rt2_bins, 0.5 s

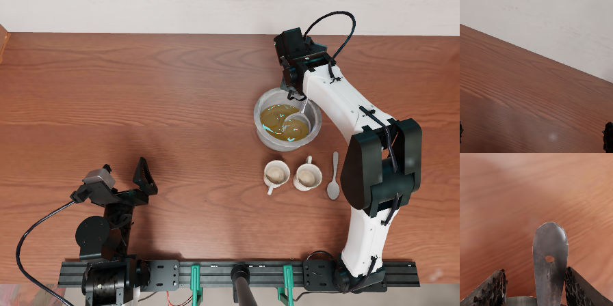R 502 -187 111, 45 -38 -81, -40 -89 20, 42. L 242 270 171, 99 3 -15, 9 -94 34, 95. Camera 65 35 785, 32 -1 -95, 0 -100 1

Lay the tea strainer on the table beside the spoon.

0 128 128 128 128 128 128 143 128 128 128 128 128 128 2
